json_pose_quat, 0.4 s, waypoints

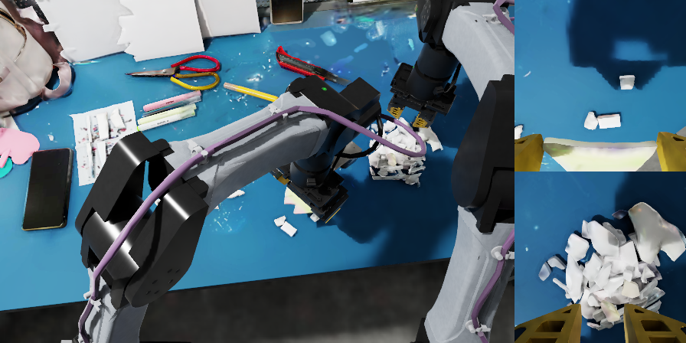R 425 -252 78, -1 0 -100, -50 -87 0, 23. L 270 -57 80, 0 1 -100, -71 -71 -1, 70. Camera 0 -5 719, 44 4 -90, 2 -100 -3
{"right": {"position": [0.425, -0.252, 0.078], "rotation": [0.001, 0.966, -0.259, -0.003], "gripper": 0.023}, "left": {"position": [0.270, -0.057, 0.080], "rotation": [0.006, -0.924, 0.383, 0.004], "gripper": 0.070}}

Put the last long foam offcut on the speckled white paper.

{"right": {"position": [0.384, -0.209, 0.079], "rotation": [0.004, 0.993, -0.118, -0.006]}, "left": {"position": [0.298, 0.022, 0.076], "rotation": [0.005, -0.902, 0.431, 0.009], "gripper": 0.066}}
